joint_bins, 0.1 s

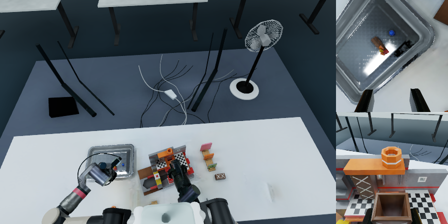R joints -8 -22 37 -132 -147 -50 131, 348 -68 201, 90 23 -38, 25 -97 0, 36. L joints -16 76 -7 -123 54 71 93, 346 344 169, 35 0 -94, -66 -71 -25, 46. Camera -96 -14 1426, 57 -3 -82, -8 -100 -2

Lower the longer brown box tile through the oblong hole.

127 128 128 129 128 128 128 0 128 128 128 128 128 128 128 245
